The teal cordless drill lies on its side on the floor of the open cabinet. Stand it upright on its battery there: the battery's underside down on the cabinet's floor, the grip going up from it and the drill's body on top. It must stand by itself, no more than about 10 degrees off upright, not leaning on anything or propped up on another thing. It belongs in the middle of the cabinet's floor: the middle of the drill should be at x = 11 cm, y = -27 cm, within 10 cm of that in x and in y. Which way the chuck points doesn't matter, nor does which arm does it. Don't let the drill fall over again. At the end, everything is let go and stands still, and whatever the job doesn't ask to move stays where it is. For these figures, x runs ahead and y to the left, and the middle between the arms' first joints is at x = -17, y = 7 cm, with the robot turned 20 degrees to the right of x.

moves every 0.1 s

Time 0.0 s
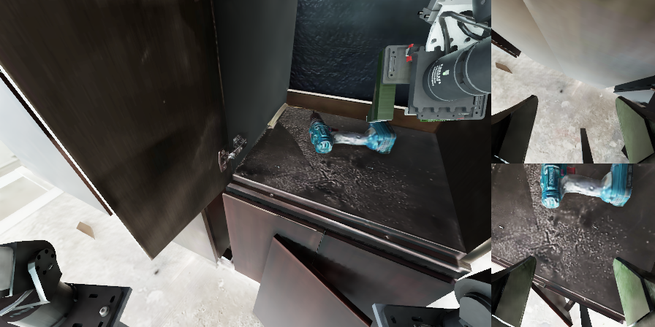C542 R567547336505555583600499495087 L414526347505555583600501494087

R502505513496494496500
R503511525492489492500
R503512536490483489500
R499509542490479489500
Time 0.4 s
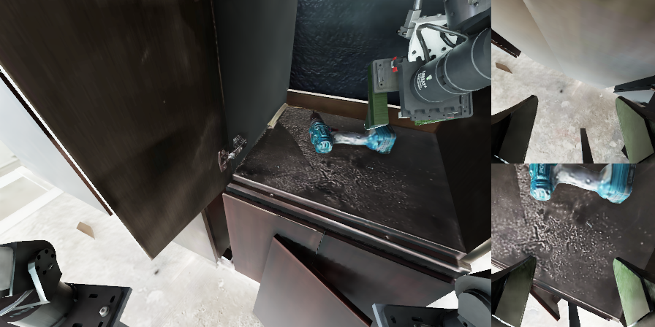C542 R569554342504566575600491502087 L414526347505555583600501494087

R498502544492476489500
R498496544495475489500
R498499543494475489500
R499505538491475488500
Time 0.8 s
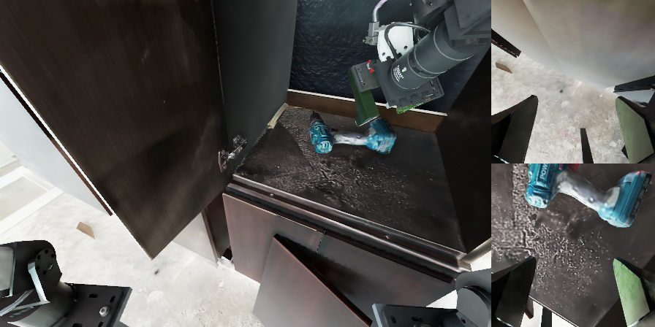C542 R570557356498574568595481524087 L414526347505555583600501494087

R500509535489476488500
R501511530488476488500
R502514526486476488500
R503515523485477487500
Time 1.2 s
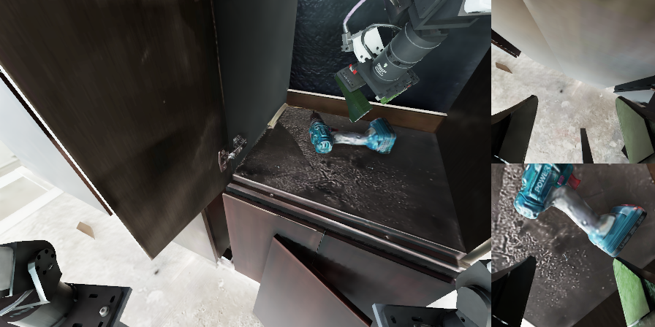C542 R571561368494581558585474545087 L414526347505555583600501494087

R503516520484477487500
R503518517483477487500
R504519513482477487500
R504520510482478487500
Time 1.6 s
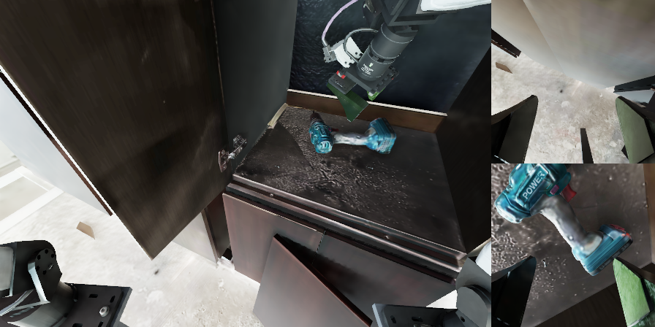C542 R572565378495588547570470564087 L414526347505555583600501494087

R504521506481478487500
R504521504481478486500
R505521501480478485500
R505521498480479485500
